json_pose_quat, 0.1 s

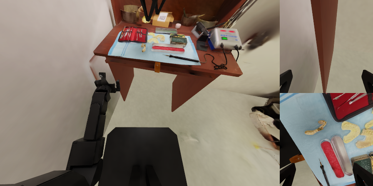R 652 -26 142, 1 1 -100, 86 -51 0, 85. L 559 222 -171, 94 -2 -34, -3 -100 -1, 100. Base. Camera 217 27 254, 50 -1 -87, 0 -100 1
{"right": {"position": [0.652, -0.026, 0.142], "rotation": [0.002, -0.868, -0.496, -0.006], "gripper": 0.085}, "left": {"position": [0.559, 0.222, -0.171], "rotation": [0.003, 0.818, -0.016, 0.575], "gripper": 0.100}, "base": [0.000, 0.000, 0.000]}

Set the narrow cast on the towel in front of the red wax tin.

{"right": {"position": [0.655, -0.029, 0.134], "rotation": [-0.011, -0.905, -0.425, -0.009], "gripper": 0.075}, "left": {"gripper": 0.099}}
